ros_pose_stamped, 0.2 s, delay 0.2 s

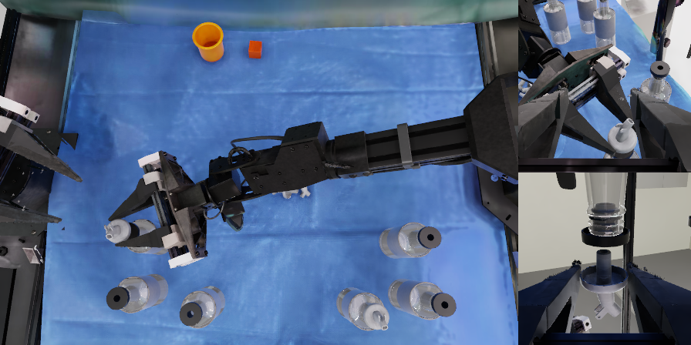R -101 210 183, -35 91 -20, -93 -36 1, 30. L -75 236 298, -32 -89 -33, -93 36 -6, 42. Camera -142 5 680, 24 4 -97, 1 -100 -4
right_pose: {position: {x: -0.1011, y: 0.2104, z: 0.1826}, orientation: {x: -0.638, y: 0.441, z: 0.522, w: 0.355}}
right_gripper: {position: 0.0304}
left_pose: {position: {x: -0.0749, y: 0.2356, z: 0.2977}, orientation: {x: 0.448, y: -0.683, z: 0.345, w: 0.462}}
left_gripper: {position: 0.0422}

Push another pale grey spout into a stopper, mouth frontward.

right_pose: {position: {x: -0.1012, y: 0.2078, z: 0.1782}, orientation: {x: -0.637, y: 0.442, z: 0.524, w: 0.353}}
right_gripper: {position: 0.0000}
left_pose: {position: {x: -0.0749, y: 0.2357, z: 0.2976}, orientation: {x: 0.447, y: -0.684, z: 0.345, w: 0.462}}
left_gripper: {position: 0.0430}
